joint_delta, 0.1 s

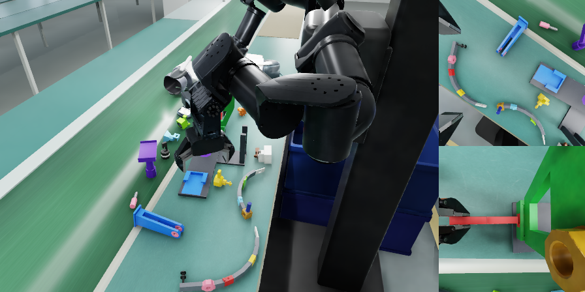R joints 89 -132 -34 -86 -38 2 28, 393 -307 40, -3 26 -97, 100 10 0, 12. L joints 51 80 47 -149 35 86 -48, 259 370 263, 6 -9 -99, -82 -58 0, 107. Camera 52 989 788, 21 -79 -57, -97 -26 0

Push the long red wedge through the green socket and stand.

R499497498493497507497488
